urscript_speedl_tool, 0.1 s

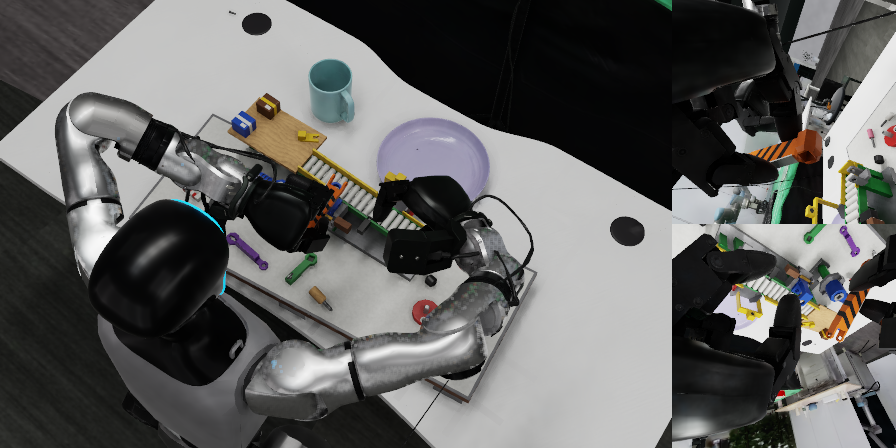R 73 1125 648, -60 80 0, -46 -35 82, 24, tips -9 69 131, -8 103 129, -48 45 62. L -24 1128 679, 59 54 60, -57 -25 79, 22, tips 6 -74 130, 7 -100 129, -40 -46 63. Camera 1383, 0 86 50, 100 0 0

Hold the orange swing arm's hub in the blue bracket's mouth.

speedl(in_tool([0.000, 0.000, 0.000, 0.00, 0.00, 0.00]), a=5) # right
rq_move(199) # right
set_thumb([0.000, 0.000, 0.000]) # right
set_index([0.000, 0.000, 0.000]) # right
set_middle([0.000, 0.000, 0.000]) # right
speedl(in_tool([-0.013, 0.031, 0.017, 0.10, -0.16, 0.66]), a=5) # left
rq_move(255) # left
set_thumb([0.000, 0.000, 0.000]) # left
set_index([0.000, 0.000, 0.000]) # left
set_middle([0.000, 0.000, 0.000]) # left
